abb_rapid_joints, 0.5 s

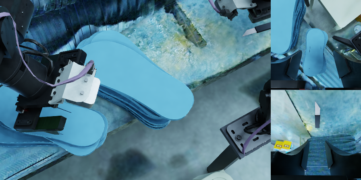R joints -21 84 57 -62 7 -100, 214 -450 95, -3 -13 -99, 98 -17 0, 42. L joints -37 93 86 -86 35 95, 180 89 190, -38 -44 -81, -76 65 0, 86. Camera -80 89 804, 34 -19 -92, -48 -88 1
T_ROB_R: MoveAbsJ [-20.7,84.3,57.0,-61.7,7.4,-100.4], vmax, fine, tool0;
T_ROB_R: g_MoveTo 41.7;
T_ROB_L: MoveAbsJ [-36.9,93.1,86.5,-86.3,35.2,95.1], vmax, fine, tool0;
T_ROB_L: g_MoveTo 85.6;

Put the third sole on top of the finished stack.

Stop;
